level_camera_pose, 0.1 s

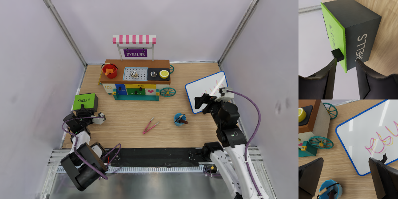R 283 638 372, -8 24 97, 96 26 1, 87. L -436 782 377, -7 47 88, 4 88 -47, 35. Camera 863, -2 86 51, 100 2 0
R571660343492524597596526501087 L391695344493547588504588453035

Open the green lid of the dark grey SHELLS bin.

L391695345493547588504588453034
